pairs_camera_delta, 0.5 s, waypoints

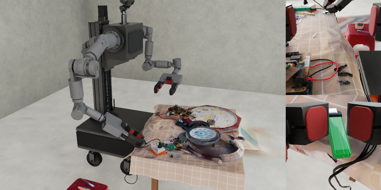R 3 292 1648, 83 50 26, 9 33 -94, 3. L 162 -29 2072, -36 48 -80, -92 -8 37, 106. Base. Camera 861, 0 -94 -34

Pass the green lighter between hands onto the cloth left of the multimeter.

R: position x=-4 y=-23 z=-7 rotation rx=+0.5 ry=+0.2 rz=+0.3 grip=-3 | L: position x=+0 y=+0 z=+0 rotation rx=+0.0 ry=-0.1 rz=+0.1 | base forward=+0 left=+0 turn_left=+0.0
